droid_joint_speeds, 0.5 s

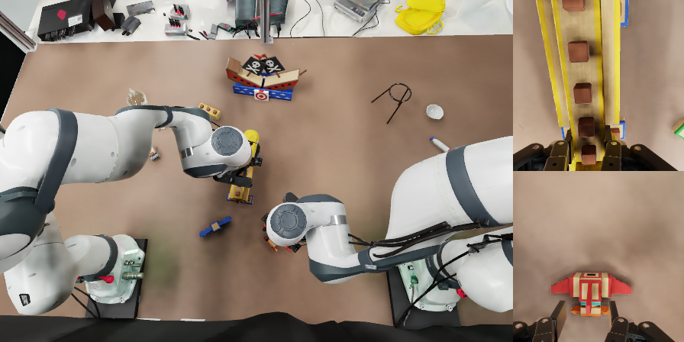R joints 30 15 50 -138 -22 147 140, 71 -40 98, 0 0 -100, -70 -72 0, 49. L joints -60 16 4 -134 22 157 116, 329 82 91, 22 -3 -98, 20 98 2, 32. Camera 10 0 946, 31 4 -95, 1 -100 -4

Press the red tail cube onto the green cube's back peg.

[0.00, 0.00, 0.00, 0.00, 0.00, 0.00, 0.00, 0.44, 0.00, 0.01, 0.00, 0.00, 0.00, 0.00, 0.00, 1.00]
